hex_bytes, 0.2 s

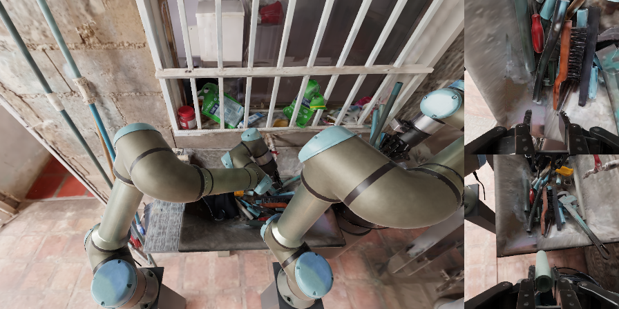R 571 614 492, -31 95 -7, 8 10 99, 22. L 239 841 510, 51 80 -30, 11 29 95, 37. Camera 1223, 1 77 64, 100 -1 0

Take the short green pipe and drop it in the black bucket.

53C84880D806718841FE97D48A99BE81881A7F0933
